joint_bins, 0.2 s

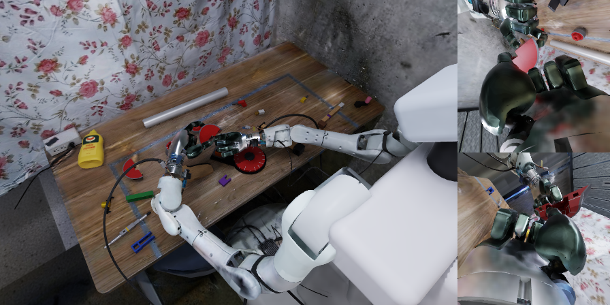R joints -46 -17 -36 -87 64 -20 15, 501 162 201, 19 77 61, -55 -43 71, 15, tips 45 -145 240, 43 -170 241, 37 -138 147, 59 -137 142, 72 -143 123. L joints 59 19 -13 -88 -1 -32 -49, 504 163 236, -3 -95 -30, 99 -7 12, 50, tips -37 142 233, -35 203 231, -9 153 138, 12 156 132, 27 165 118. Camera -57 482 1002, 47 -35 -81, -59 -80 0

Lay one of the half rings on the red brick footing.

128 128 128 128 128 128 128 0 128 128 128 128 128 128 128 128 128 128 128 128 128 128 128 128 128 128 128 128 128 128 142 128 128 128 128 128 128 128 128 128 128 128 128 128 128 128
